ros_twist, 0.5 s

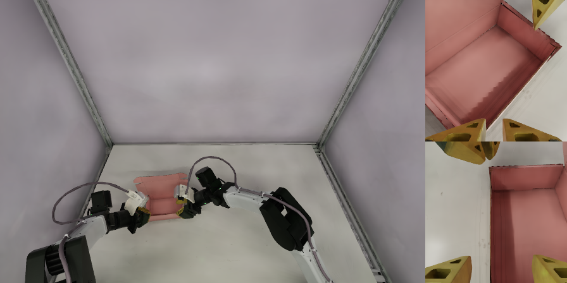R 342 167 65, -8 85 -52, 100 9 -2, 40. L 314 283 76, 50 -58 -64, -66 -74 15, 10. Camera -73 42 861, 70 -2 -71, -1 -100 1

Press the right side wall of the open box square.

right_twist: {linear: {x: 0.000, y: 0.000, z: 0.000}, angular: {x: 0.00, y: 0.00, z: 0.00}}
right_gripper: {position: 0.040}
left_twist: {linear: {x: 0.017, y: 0.008, z: -0.012}, angular: {x: 0.12, y: 0.18, z: 0.65}}
left_gripper: {position: 0.000}
